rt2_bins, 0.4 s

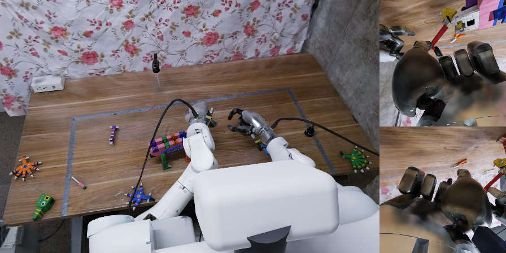R 576 -159 96, 40 72 -57, -92 34 -22, 23, tips 2 -155 237, 3 -187 239, 9 -149 145, 31 -152 139, 49 -153 126. L 558 -83 145, 21 -51 -84, 90 43 -4, 8, tips -28 162 221, -28 180 219, -17 158 128, 3 162 122, 21 171 111. Camera -174 120 1060, 61 -9 -78, -15 -99 0

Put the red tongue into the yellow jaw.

0 128 128 128 128 128 128 198 128 128 128 128 128 128 128 128 128 128 128 128 128 128 128 123 127 129 130 114 114 255 128 128 128 128 128 128 128 128 128 128 128 128 128 128 128
